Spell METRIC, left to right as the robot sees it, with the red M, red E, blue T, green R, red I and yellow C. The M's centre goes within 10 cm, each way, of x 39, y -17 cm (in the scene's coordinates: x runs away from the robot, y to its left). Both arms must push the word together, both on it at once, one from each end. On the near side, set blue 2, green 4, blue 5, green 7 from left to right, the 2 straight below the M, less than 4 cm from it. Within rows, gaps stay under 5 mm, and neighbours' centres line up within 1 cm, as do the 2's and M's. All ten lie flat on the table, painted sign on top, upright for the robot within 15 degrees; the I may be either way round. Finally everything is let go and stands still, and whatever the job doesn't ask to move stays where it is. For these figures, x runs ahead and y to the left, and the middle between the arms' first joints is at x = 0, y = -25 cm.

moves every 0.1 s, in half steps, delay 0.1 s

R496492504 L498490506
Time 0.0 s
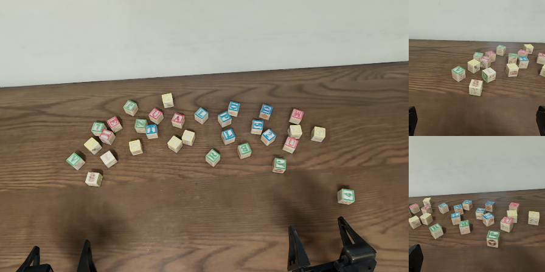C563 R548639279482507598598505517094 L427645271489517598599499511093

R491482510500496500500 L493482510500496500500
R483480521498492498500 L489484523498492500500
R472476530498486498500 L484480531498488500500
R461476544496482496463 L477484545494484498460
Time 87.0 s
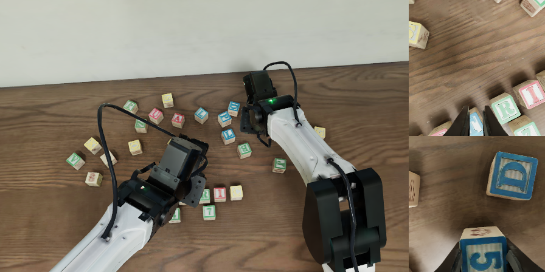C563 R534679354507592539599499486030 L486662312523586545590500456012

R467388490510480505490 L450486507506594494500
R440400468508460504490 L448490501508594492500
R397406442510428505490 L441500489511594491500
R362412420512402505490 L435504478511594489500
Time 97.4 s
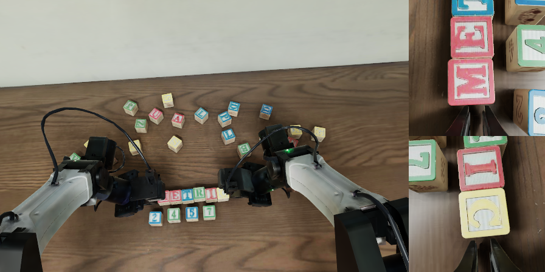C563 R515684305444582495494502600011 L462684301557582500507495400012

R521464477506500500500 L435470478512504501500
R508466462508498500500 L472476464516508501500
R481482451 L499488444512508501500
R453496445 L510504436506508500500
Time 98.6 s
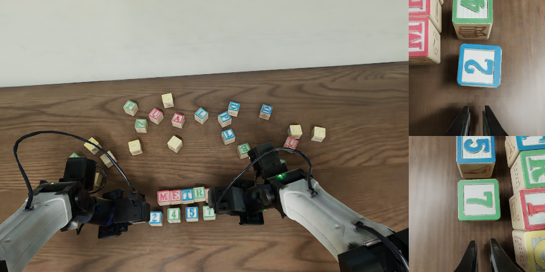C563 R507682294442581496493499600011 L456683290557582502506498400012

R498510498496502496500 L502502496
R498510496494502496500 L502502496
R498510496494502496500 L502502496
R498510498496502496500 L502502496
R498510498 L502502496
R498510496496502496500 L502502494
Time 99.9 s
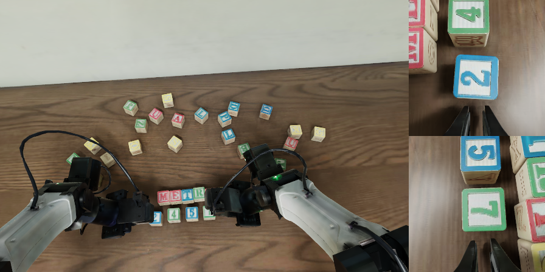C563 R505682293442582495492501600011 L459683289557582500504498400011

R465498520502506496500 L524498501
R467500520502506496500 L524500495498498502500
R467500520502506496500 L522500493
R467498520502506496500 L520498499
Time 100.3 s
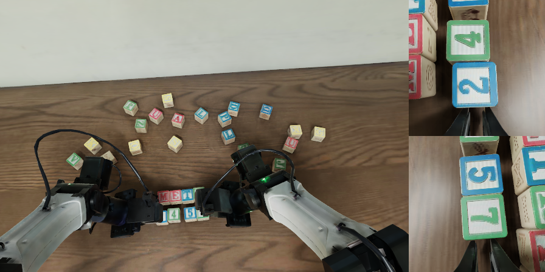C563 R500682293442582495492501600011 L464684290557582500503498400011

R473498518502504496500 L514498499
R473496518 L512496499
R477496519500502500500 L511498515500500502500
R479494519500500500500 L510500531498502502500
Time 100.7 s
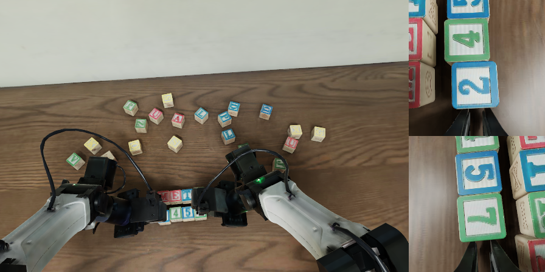C563 R499683294445583496494501600011 L465684290556583501506497400011

R481494523 L510498541
R481492525 L509498545
R481492521 L512498531
R481490517 L513496521502504494500
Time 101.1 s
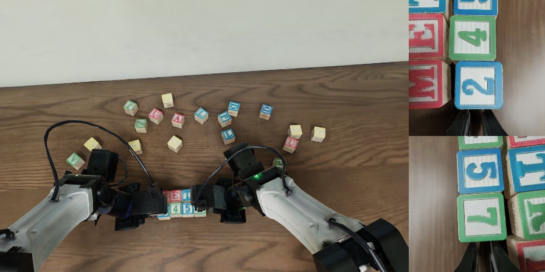C563 R499684296446584496495501600011 L464685294554584499506495400011

R505490516 L487494515504502494500
R529488520500498506500 L463494514504502494500
R556470501500498508500 L454474501506504494500
R581456487502500506500 L447456489508504496500
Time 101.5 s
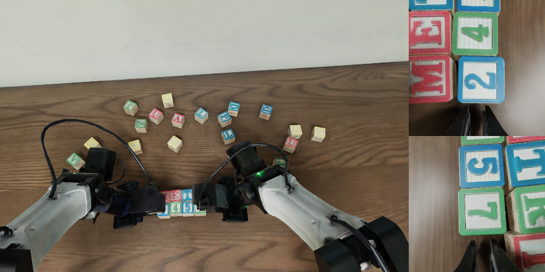C563 R501684296445584495495503600011 L462684294555583499506495400011

R590412497510498507500 L448418499514506499500
R589374519518496507500 L447384513518506499500
R588374531522494507524 L445382523520506499524
R586382537524492507524 L444392525522506499524
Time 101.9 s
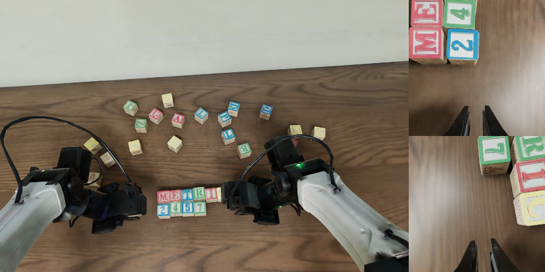C563 R517673293444583493497507600017 L454673291556583498507493401017

R576414528520492505532 L451424513518506501532
R569438526520492503521 L457446512516506501521
R539478514514492501524 L476482507510506501525
R516508505508492498515 L492510502506504498516
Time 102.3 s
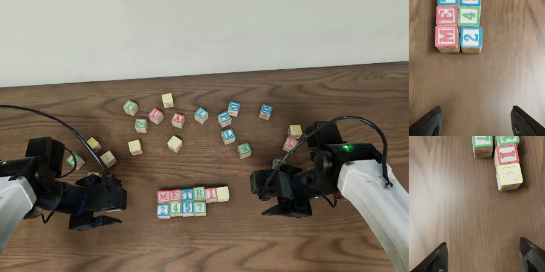C563 R530663295442582495496503600058 L448663291557582501506496400059

R502510502504494498507 L498512502504504498507
R502510500 L498510496
R502508498 L498506496
R502508498 L498506496
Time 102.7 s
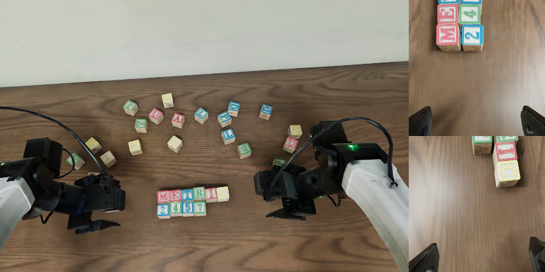C563 R531663295442581496494501600069 L447664292557582501506498400070

R502508498 L496506496
R504508498 L496506496
R504508498 L496506498
R502508498 L496506498
R502508498 L496506498
R502508498 L496506498
R502508498 L496504498
R502508498 L496506498
R504508498 L496506498
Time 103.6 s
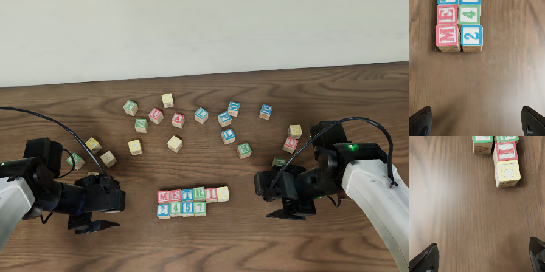C563 R531663295442581496493500600069 L447664292557582501505498400070

R504508500 L496506498
R502508498 L496506498
R502508498 L496506498
R502508498 L498504498
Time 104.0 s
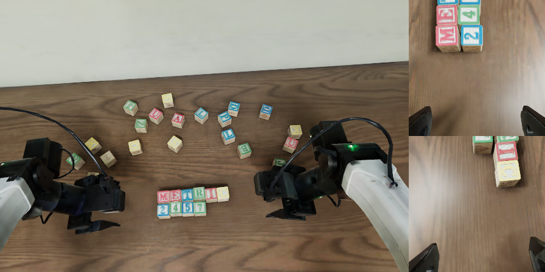C563 R531663295442581496493500600069 L447664292557582501504499400070

R502508500 L498504498
R502508500 L498504498
R504508500 L498506498
R504508500 L498506498
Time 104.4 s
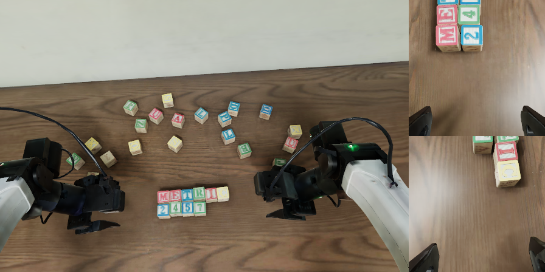C563 R531663295442581496493500600069 L447664292557582501504499400070

R502508500 L498504498
R502508498 L498504498
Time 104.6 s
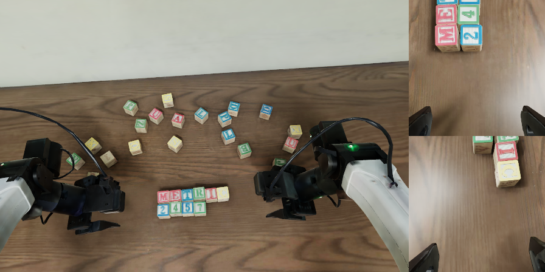C563 R531663295442581496493500600069 L447664291557582501504498400070

done
